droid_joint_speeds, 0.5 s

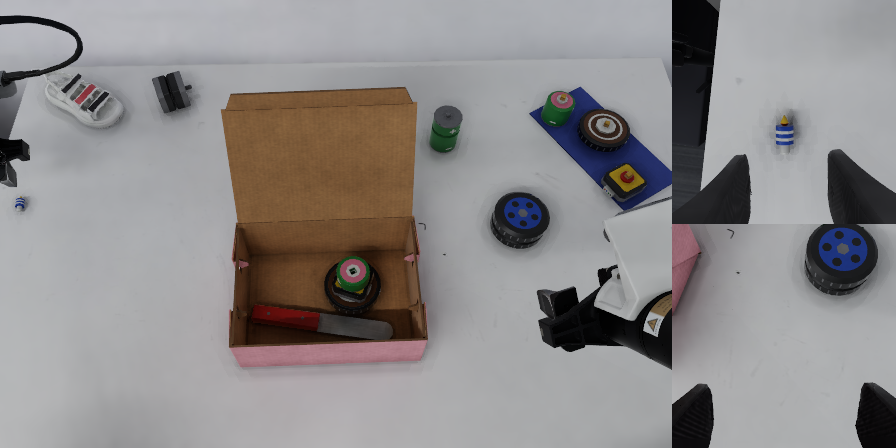R joints 19 54 -36 0 38 -1, 233 -218 167, 57 18 -80, 31 -95 1, 59. L joints 21 116 -89 -6 53 13, 427 452 78, 26 5 -97, 18 -98 0, 32. Camera 5 1 706, 49 2 -87, 1 -100 -2

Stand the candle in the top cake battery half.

[0.00, 0.00, 0.00, 0.00, 0.00, 0.00, 0.33, 0.00, 0.11, 0.07, -0.02, -0.17, 0.02, 0.65]
